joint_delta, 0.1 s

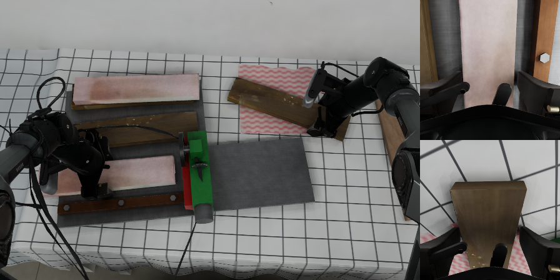R joints 2 130 -99 26 57 -84, 473 -201 16, 11 36 -93, -94 33 2, 77. L joints -4 98 -50 -17 45 -90, 284 258 42, 3 -20 -98, -98 -18 1, 74. Camera -12 -8 876, 43 6 -90, 8 -100 -2

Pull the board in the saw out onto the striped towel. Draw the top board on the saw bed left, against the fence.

R504503494504501501501 L496503497501503496501
